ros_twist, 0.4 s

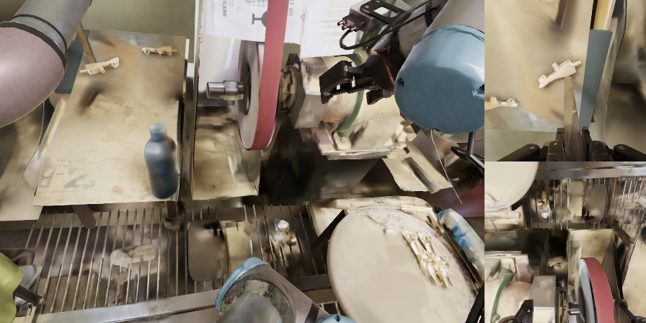R 373 -279 424, 48 2 -88, -2 100 1, 88. L 948 353 284, 54 4 -84, -6 100 0, 21. Camera -6 5 722, 60 -20 -77, -12 -98 15

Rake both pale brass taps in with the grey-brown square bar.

right_twist: {linear: {x: 0.000, y: 0.000, z: 0.000}, angular: {x: 0.00, y: 0.00, z: 0.00}}
right_gripper: {position: 0.088}
left_twist: {linear: {x: -0.052, y: -0.022, z: 0.000}, angular: {x: 0.00, y: 0.00, z: 0.00}}
left_gripper: {position: 0.000}
